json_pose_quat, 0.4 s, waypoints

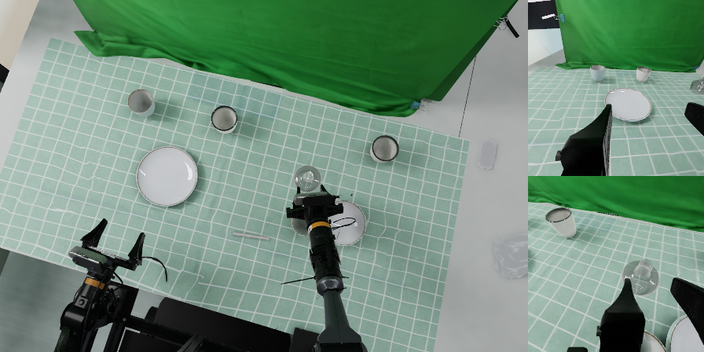R 422 -151 113, 75 29 -60, 35 -94 0, 56. L 184 282 165, 97 -8 -23, -6 -99 10, 100. Camera 209 -82 1299, 18 5 -98, 27 -96 0
{"right": {"position": [0.422, -0.151, 0.113], "rotation": [0.082, -0.879, -0.160, -0.442], "gripper": 0.056}, "left": {"position": [0.184, 0.282, 0.165], "rotation": [0.056, 0.784, 0.008, 0.619], "gripper": 0.100}}

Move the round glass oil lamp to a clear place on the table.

{"right": {"position": [0.465, -0.139, 0.085], "rotation": [0.082, -0.876, -0.158, -0.448], "gripper": 0.055}}
